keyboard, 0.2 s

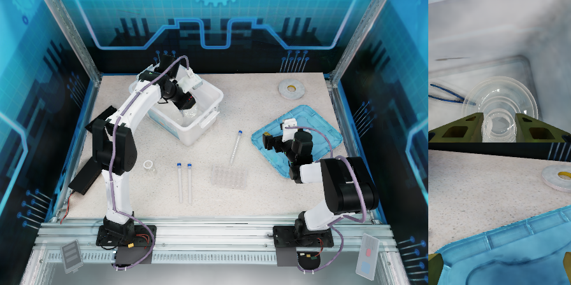R 255 866 550, -20 38 90, 97 -3 23, 93. L -98 786 642, 40 84 37, 63 3 -77, 22. Camera 953, 0 87 50, 100 0 0

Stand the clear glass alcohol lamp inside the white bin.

L> d3 f23 w6 k1 e1 x17
